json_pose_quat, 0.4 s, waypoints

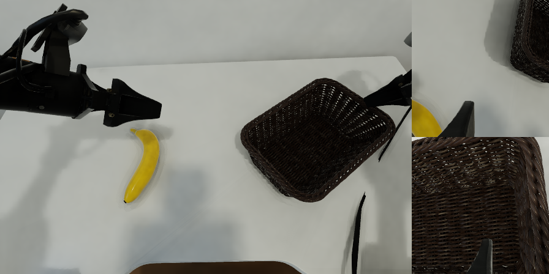R 373 -337 133, 29 47 -84, 55 -79 -25, 63. L 280 129 230, 31 -70 -64, -55 -68 48, 100. Camera 56 11 486, 54 3 -84, 0 -100 -3
{"right": {"position": [0.373, -0.337, 0.133], "rotation": [0.194, -0.924, -0.255, -0.209], "gripper": 0.063}, "left": {"position": [0.280, 0.129, 0.230], "rotation": [0.334, 0.881, -0.216, 0.258], "gripper": 0.100}}

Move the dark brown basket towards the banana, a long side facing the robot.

{"right": {"position": [0.378, -0.352, 0.130], "rotation": [0.185, -0.926, -0.254, -0.211]}}
